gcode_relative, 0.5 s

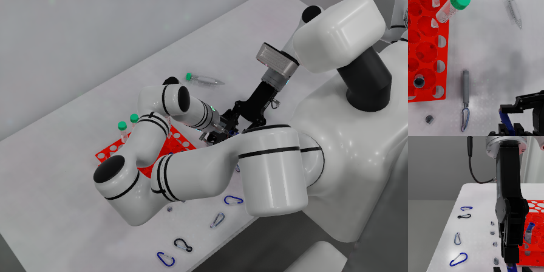R 290 -39 100, 0 82 -57, 100 0 0, 32. L 288 -17 122, 0 -57 -82, 1 -82 57, 13. Camera -217 565 1118, 43 -42 -80, -70 -72 0

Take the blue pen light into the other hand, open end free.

T1 G91 G1 X0.0 Y0.0 Z0.0 A0.0 B0.0 C0.0 S0.0
T2 G91 G1 X-0.6 Y0.2 Z-0.6 A0.0 B0.0 C0.0 S0.0
